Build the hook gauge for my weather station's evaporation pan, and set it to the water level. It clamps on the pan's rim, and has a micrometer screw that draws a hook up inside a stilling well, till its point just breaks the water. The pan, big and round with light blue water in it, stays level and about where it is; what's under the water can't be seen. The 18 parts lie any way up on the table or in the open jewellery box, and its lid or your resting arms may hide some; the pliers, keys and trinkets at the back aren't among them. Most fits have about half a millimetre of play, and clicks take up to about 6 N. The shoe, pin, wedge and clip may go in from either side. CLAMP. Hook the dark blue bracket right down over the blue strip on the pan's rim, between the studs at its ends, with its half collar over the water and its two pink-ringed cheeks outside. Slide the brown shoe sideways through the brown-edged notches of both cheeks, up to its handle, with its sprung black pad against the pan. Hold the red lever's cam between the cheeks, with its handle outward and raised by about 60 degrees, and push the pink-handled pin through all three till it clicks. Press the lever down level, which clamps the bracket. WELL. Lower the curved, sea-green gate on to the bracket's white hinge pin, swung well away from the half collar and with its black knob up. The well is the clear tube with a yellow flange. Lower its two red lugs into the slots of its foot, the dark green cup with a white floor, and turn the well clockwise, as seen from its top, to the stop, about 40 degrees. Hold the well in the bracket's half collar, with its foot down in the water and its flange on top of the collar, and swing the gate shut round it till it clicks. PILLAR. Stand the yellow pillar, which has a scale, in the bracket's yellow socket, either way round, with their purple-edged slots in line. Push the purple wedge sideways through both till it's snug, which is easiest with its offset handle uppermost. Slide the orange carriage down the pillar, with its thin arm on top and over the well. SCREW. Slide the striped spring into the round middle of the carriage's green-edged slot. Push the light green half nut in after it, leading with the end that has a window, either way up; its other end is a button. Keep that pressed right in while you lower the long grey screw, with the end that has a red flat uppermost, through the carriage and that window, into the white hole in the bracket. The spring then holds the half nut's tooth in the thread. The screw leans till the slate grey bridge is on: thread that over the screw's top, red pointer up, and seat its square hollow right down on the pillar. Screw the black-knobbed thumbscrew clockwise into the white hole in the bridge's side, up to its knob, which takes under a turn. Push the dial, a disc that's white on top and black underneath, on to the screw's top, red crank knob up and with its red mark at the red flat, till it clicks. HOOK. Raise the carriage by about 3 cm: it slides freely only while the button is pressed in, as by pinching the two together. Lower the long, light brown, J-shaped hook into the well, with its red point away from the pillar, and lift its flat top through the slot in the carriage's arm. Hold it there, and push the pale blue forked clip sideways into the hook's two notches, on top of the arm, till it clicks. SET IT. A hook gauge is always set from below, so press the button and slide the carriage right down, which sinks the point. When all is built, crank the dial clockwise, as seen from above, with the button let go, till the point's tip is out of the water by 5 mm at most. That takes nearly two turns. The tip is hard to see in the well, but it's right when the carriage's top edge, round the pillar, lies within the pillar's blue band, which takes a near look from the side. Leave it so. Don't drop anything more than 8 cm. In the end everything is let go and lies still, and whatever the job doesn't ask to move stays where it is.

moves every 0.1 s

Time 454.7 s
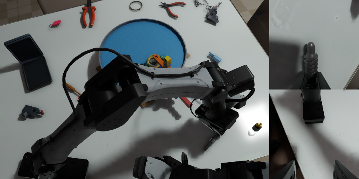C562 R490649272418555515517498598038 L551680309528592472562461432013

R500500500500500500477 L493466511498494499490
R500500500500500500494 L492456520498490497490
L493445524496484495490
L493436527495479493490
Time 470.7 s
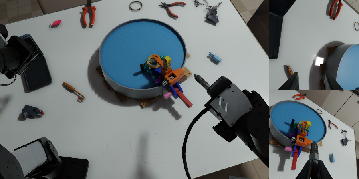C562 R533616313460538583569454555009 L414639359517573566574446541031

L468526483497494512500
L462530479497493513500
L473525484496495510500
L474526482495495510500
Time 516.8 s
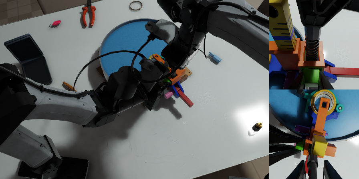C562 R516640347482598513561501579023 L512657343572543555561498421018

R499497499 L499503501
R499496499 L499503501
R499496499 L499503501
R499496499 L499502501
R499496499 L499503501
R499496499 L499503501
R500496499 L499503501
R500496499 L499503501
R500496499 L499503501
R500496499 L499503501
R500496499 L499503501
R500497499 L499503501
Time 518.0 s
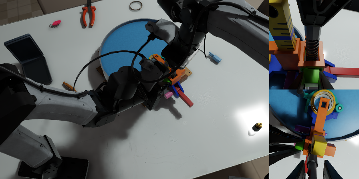C562 R516640347482597513561501579024 L512657343572543555561498421018

L499503501
L499503501
L499503501
L499503501
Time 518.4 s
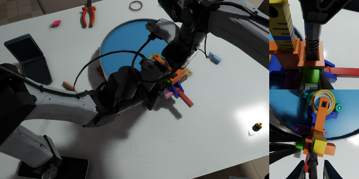C562 R516639347482597513561501579024 L512657343572543555561498421018

L499503501500500501514
L499503501500500501510
L498506500499500502506
R499504499 L487532492494500510500
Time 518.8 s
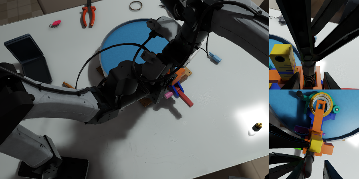C562 R516638348481597515562500579024 L516649346575534557561498421029

R498506498 L486533492494500510500
R499506499 L487530492495500509500
R499506499 L488528493495500508500
R500506499 L488528493495500507500
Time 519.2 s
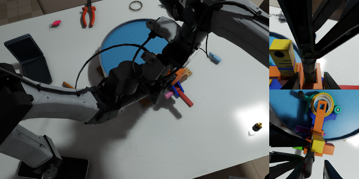C562 R516638347481597515561500579024 L515651345574537556561498421029

R500506500 L489527493496500507500
R501505501 L494515496498500504500
R501504501 L499505499
hold
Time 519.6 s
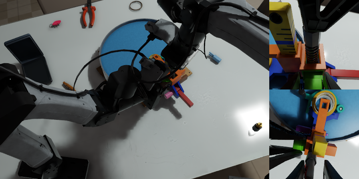C562 R516640347481597513561501579024 L513656344572542555561498421029

hold
hold
hold
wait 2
R504485498 L490495490500501500507
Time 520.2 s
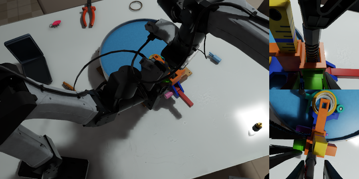C562 R516640346482598512561501579024 L512657343571544555562498421030

R507470496 L479490481500501501507
R503468501502500502500 L481485483
R506463504507503506500 L480474489503500498500
R514463499507505506500 L474476491503499500500
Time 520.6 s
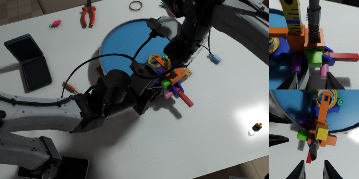C562 R518634344483598510561502579024 L504655338570547554561499421034

R521456495508507507500 L469475490503499500500
R517459496508505507500 L466478500505497502500
R510469498507503506500 L462485507505496505500
R505482500504502504500 L459492510504495508500
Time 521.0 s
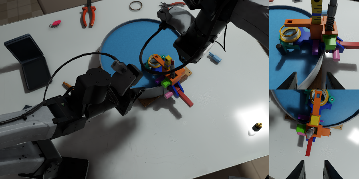C562 R522627343480597515564502577024 L491651338564550559566505425034

R504488501503502503500 L474493506504498505500
R504488501503502502500 L476495506503499505500
R504488501503502502500 L471501508501498508500
R503488501503501502500 L463501511501497510500
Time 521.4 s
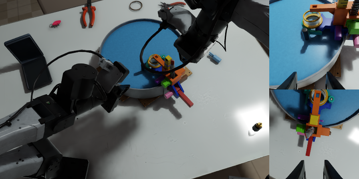C562 R522626343480597515565502576024 L481652341556555562569510428035

R502488501503501502500 L478496508503500506500
R501491501503500502500 L479494507503500506500
R500494501 L473496508501500507500
R499496502 L465496511500498509500
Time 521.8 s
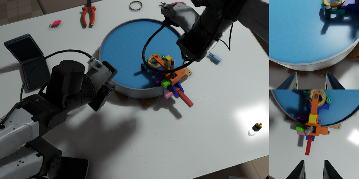C562 R523624343478596517566501576024 L469656343546562563571517432035

R499499502 L480489509502500505500
R499500502 L482485509503501504500
R499500502 L476484511502500504500
L467486512501498506500
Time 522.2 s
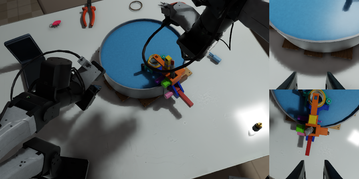C562 R523623343478596518566501575024 L456660344535571561574520435035

L482483510503501503500
L482484509502502503500
L475487507500500503500
L466488508499499504500
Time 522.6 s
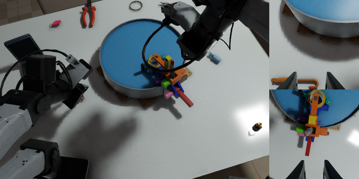C562 R523623343478596518566501575024 L445661345527576560576522439035

L480486508501501502500
L480486506501502502500
L474487503500501501500
L466488503499499501500
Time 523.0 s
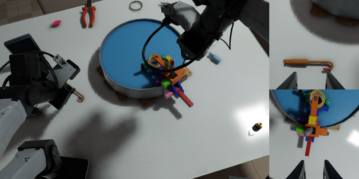C562 R523623343478596518565501576024 L434663344521581555579520441035

L479485505
L480485504502502499500
L474487501501500498500
L465487500500498498500
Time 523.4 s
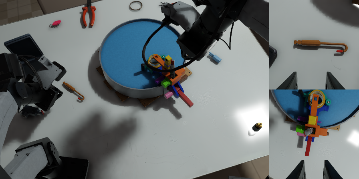C562 R523623343478596518565501576024 L424664341518585550582515445035

L478486503503502499500
L478486502505502498500
L473486498505500496500
L465488495504497495500
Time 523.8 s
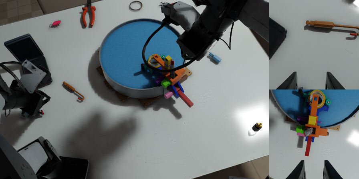C562 R523623343478596518565501576024 L414666337519586548586509450035

L478486501506501497500
L478486500508501497500
L473487495509498496500
L465489491509495495500
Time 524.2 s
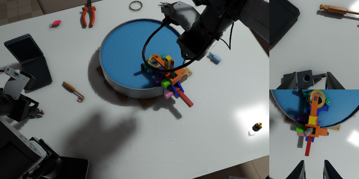C562 R523623343478596518565501576024 L405667332521585549590503457035

L476488498509499498500
L476489497512498499500
L474491493513496498500
L472493489513494497500
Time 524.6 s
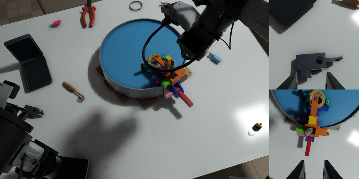C562 R523623343478596518565501576024 L396668327520581555594500465035

L478492494512497499500
L485494498512499501500
L491496500511500501500
L496499500510499500500
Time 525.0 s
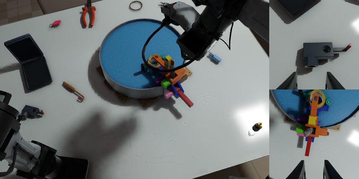C562 R523623343478596518565501576024 L393670324520577561595500469035

L499501500509499500500
L502502500508499499500
L502501500507499498500
L501501500507499498500
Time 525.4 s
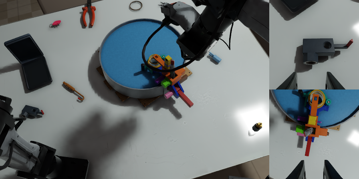C562 R523623343478596518565501576024 L393672322519574564595501470035

L501501500507499499500
L501501501506499499500
L501498502506499499500
L500496503505499500500
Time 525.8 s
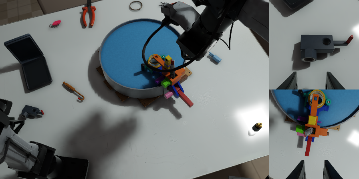C562 R523623343478596518565501576024 L393674321520573566596500471035

L500495504505499500500
L500495504505499500500
L499494504504499500500
L499494504504499500500
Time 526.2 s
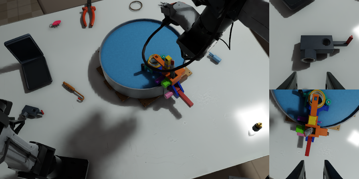C562 R523623344478596518565501576024 L393674321520572567596501471035

L499495504504499500500
L499496503
L499497502
hold
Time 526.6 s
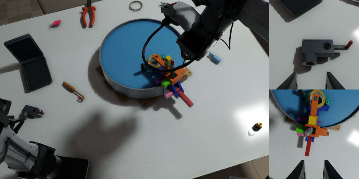C562 R523623344478596518565501576024 L393673322520569569596501472035

hold
hold
hold
L500505505500500500507
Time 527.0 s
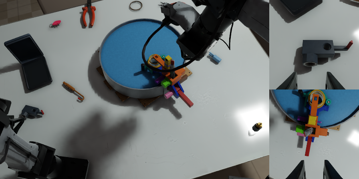C562 R523623344478596518565501576024 L392673322518569570596502472036

L501509508501500499507
L505511510502499497500
L509512510502500494500
L509509508501500493500
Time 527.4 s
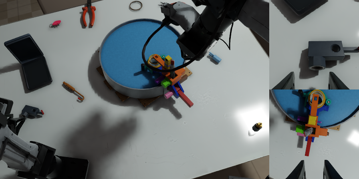C562 R523623344478596518565501576024 L391675325516568571596506473041

L509508508500500494500
L508507508500500495500
L509508508499500494500
L508509508499499494500
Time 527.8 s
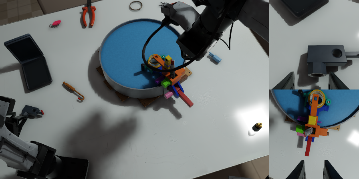C562 R523623344478596518565501576024 L392677327516567572596506473041

L508508507499499495500
L508506504499499494500
L508505502498500494500
L506504502499500495500
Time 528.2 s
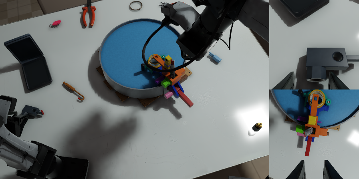C562 R523623344478596518565501576024 L392678328517567572596505474041

L506503502499501496500
L505503501499501496500
L505503501499501497500
L503502501
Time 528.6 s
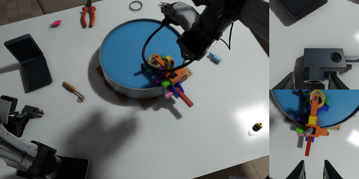C562 R523623344478596518565501576024 L393679328518567572596503473041

L502501501
hold
hold
hold
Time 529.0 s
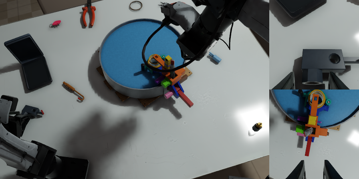C562 R523623344478596518565501576024 L394679328519567572596502473041

hold
L500500500500500500469
L500500500500500500469
L500500500500500500485
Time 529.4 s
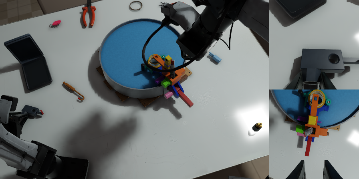C562 R523623344478596518565501576024 L394679328519567572596502473022

L500500500500500500489
L500500500500500500489
L500500500500500500489
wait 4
R502496497498500506500 L502485502
R504491495496500512500 L504471503499501500490
R504491494496500512500 L498470505500501503490
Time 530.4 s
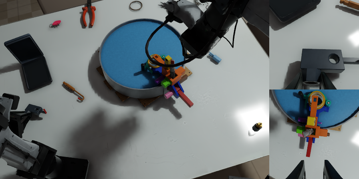C562 R524623345473595516567507574024 L398675328523567570596496472022

R502494491496498513500 L498471512499504508490
R499496489496497514500 L510474516495507507490
R500498489495497516500 L518472518493509506490
R500497489496498512500 L507479513494505506490
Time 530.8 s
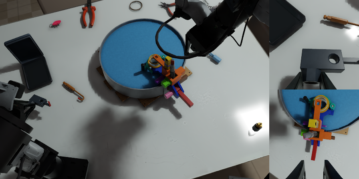C562 R525624345461591512566519573024 L405667333529570565592499461022

R499497488496497513500 L508481511494504506490
R498497488497497514500 L516481511494505507490
R500498489496498516500 L522477514494507508490
R500496488497498512500 L511481511496503507490
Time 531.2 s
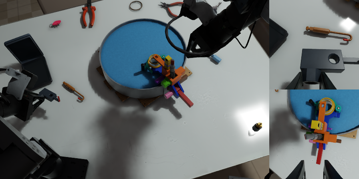C562 R525625345450586508563530572024 L414663336534575557587499450022

R499495488497497513500 L512482509496501507490
R499495489498497515500 L518480508497502508490
R501496490498498517500 L524475510498504509490
R500495489498498513500 L512479509499501508490
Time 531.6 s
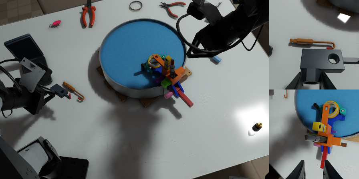C562 R526626346439579506559540570024 L424659338536578551582500442022

R499494487499497513500 L513479508500500507490
R500494488500497515500 L518478506501501507490
R502495488499498517500 L525472507503502508490
R501494488499498514500 L514476507504499507490
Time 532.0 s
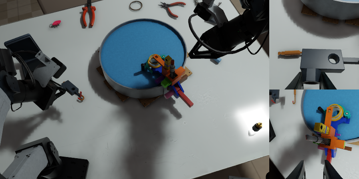C562 R527627346430571505553548569024 L435654338537580548576504435022

R500492487499498514500 L514476506504498505490
R501491488500498515500 L518475505505499504490
R503492488500498517500 L526469505507501504490
R501492488500498514500 L515473506507498503490
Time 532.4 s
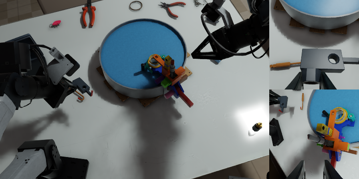C562 R529627346421561504547556568024 L444649337539580547571506430022

R501492487501498514500 L514473506507496502490
R502491488502498516500 L518471505508497500490
R505491487502499518500 L526464506511499499490
R503491487501498514500 L516468508510497499490
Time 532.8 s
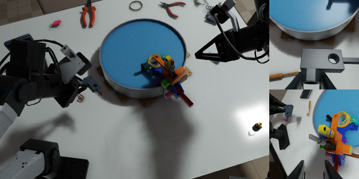C562 R531627346414551506541561568024 L453645336542578547568508427022

R499490487501498509500 L516469508509496498490
R497490488502498506500 L520467507510497496490
R498493489501498504500 L528461507511498494490
R498494489501498503500 L517467508509496495490
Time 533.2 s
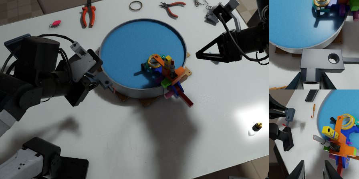C562 R531626345411546505536563569024 L464638335548573549564509424022

R499495490 L517467509509495494490
R499496491 L522466509509496493490
R500497494 L530462508509498492490
R500500497 L519469509507496494490
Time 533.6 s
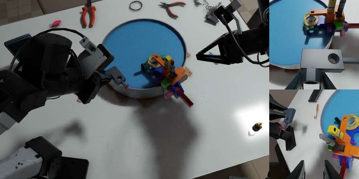C562 R531624343410544505534563570024 L474631334555567550561508421022

L520471511506496493490
L525470513507496492490
L534466513507497491490
L522472511506496493490
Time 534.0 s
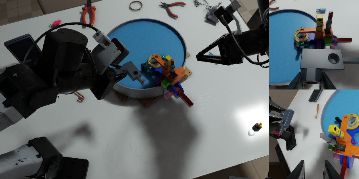C562 R531624342410544504534563570024 L484627335561563549559505419022

L522474515506495493490
L527475518506495493490
L535474519506497492490
L523478516505496494490
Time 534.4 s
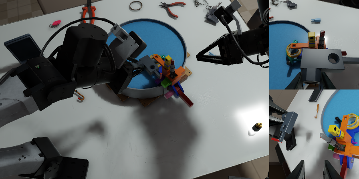C562 R531624342410544504534563570024 L495626338565559548558502419022

L522481520505495495490
L525482524506495494490
L528484525506496494490
L523487522505496496490
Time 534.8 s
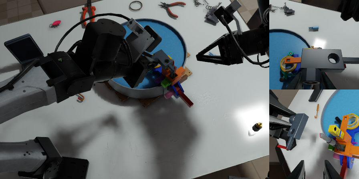C562 R531624342410544504534563570024 L504627342567557548558501419022

L515489519505495496490
L509490518506495496490
L505492516505495497490
L502497513504495499490
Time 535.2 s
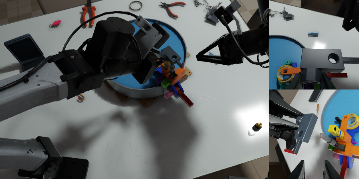C562 R531624342410544504534563570024 L508627345569554549558500419022

L500499512504495500490
L498500511504495499490
L497503510504496500490
L495507508502496501490
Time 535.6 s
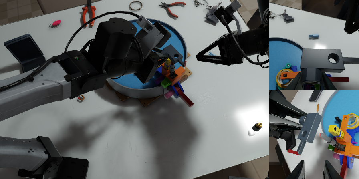C562 R531624342410544504534563570024 L509628347569552550559501419022

L495509508502496502490
L495505508503496501490
L495502508503496501490
L495500508503496501490
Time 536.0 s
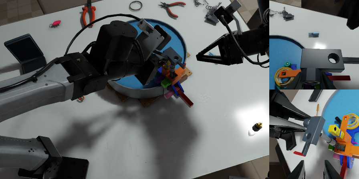C562 R531624342410544504534563570024 L510630347569553550559501419022

L495499508503496501490
L495498508503496501490
L495498508503496501490
L495499507502496501490
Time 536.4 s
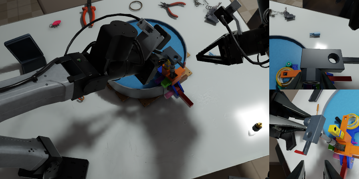C562 R531624342410544504534563570024 L509630347568552551560501420022

L496499505502497500490
L498499503
hold
hold
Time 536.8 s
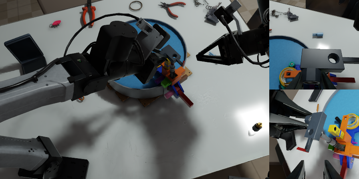C562 R531624342410544504534563570024 L509630348567552554561503421022

hold
hold
L499502501
L498504502
L498504501
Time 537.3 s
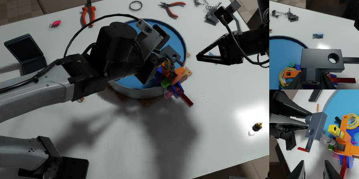C562 R531625342410544504534563570024 L508631348567551554561503421022

L498505502
L498505503
L498506503
L498507502
